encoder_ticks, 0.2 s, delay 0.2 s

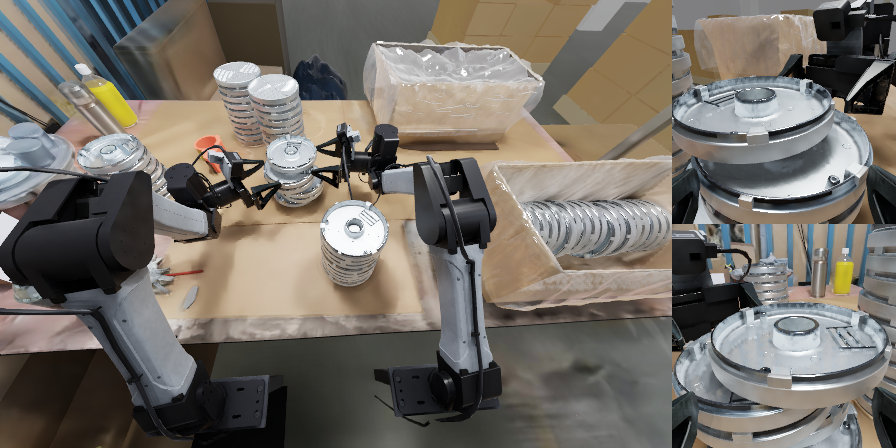R joints 8 143 97 42 -75 -3, 532 11 130, 12 99 -2, 99 -12 -1, 98. L joints 9 126 59 67 66 0, 485 148 125, 54 -84 0, -84 -54 0, 97. Camera 52 2 548, 54 -5 -84, -6 -100 3
2142,3673,3148,2526,1197,2011,98,2146,3479,2715,2808,2797,2047,97

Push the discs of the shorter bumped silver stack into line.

2162,3675,3146,2523,1170,2000,98,2130,3480,2714,2816,2817,2044,98
